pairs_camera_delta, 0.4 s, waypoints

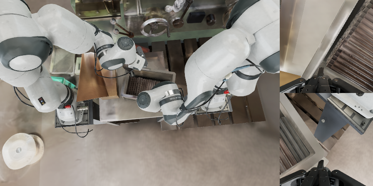R 165 79 1000, 44 14 89, 66 62 -42, 0. L -62 -136 1063, 0 22 98, 35 91 -21, 0. Camera 1126, -1 -23 -97

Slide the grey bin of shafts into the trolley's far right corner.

R: position x=+12 y=-33 z=+8 rotation rx=+2.5 ry=+0.7 rz=-1.3 grip=+1 | L: position x=-30 y=-16 z=+5 rotation rx=-0.6 ry=-2.2 rz=-2.1
